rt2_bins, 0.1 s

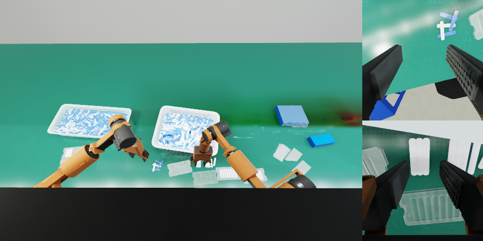R 363 -99 26, -1 0 -100, -1 -100 0, 38. L 350 204 154, 0 0 -100, -30 -96 0, 54. Base. Camera 60 0 944, 53 0 -85, 0 -100 0

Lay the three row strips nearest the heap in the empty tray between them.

0 128 129 127 128 128 128 115 128 128 128 128 128 128 66 128 128 128
